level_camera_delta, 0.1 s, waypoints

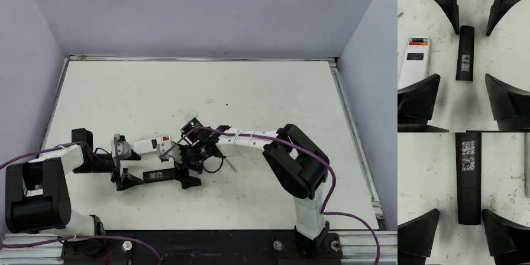R -52 917 388, -63 76 -15, -13 9 99, 74. L -189 872 388, 91 37 18, 22 -7 -97, 84. Camera 939, 0 86 51, 100 0 0

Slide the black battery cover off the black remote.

R481471505503497524501 L520517494509500495501
